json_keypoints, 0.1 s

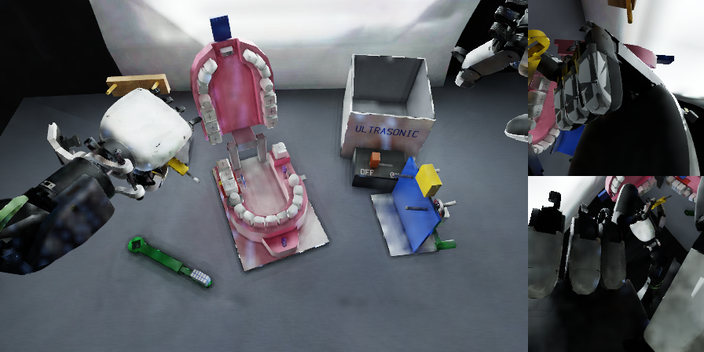R 451 -198 234, 15 42 -90, -63 -66 -41, 54, tips 38 111 71, 39 34 79, 25 72 4, 39 72 -9, 54 69 -26. L 512 210 87, 20 -29 -93, 76 -56 34, 14, tips 32 -89 67, 31 -50 67, 17 -69 6, 32 -69 -7, 46 -70 -20. Camera 180 42 485, 59 3 -81, -1 -100 -5
{"right": {"points": [433.5, -248.5, 342.1, 474.2, -174.1, 249.6, 428.1, -222.8, 219.4], "thumb": [37.6, 111.4, 70.8], "index": [39.4, 33.7, 79.1], "middle": [25.2, 72.4, 4.2], "ring": [39.5, 72.3, -8.6], "little": [54.4, 68.8, -25.7]}, "left": {"points": [487.3, 245.4, 198.8, 524.7, 200.8, 92.4, 498.6, 220.0, 80.8], "thumb": [31.5, -88.8, 66.8], "index": [30.8, -49.9, 67.1], "middle": [17.4, -68.8, 5.9], "ring": [31.5, -69.0, -7.5], "little": [45.9, -69.7, -20.3]}}

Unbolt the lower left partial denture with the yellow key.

{"right": {"points": [433.5, -248.5, 342.1, 476.0, -172.4, 250.7, 426.5, -224.7, 218.3], "thumb": [37.7, 111.2, 70.8], "index": [39.5, 34.0, 79.0]}, "left": {"points": [488.8, 243.8, 210.0, 527.2, 210.6, 100.8, 514.1, 224.1, 93.9], "thumb": [31.4, -89.7, 67.1], "index": [30.9, -49.1, 67.5]}}
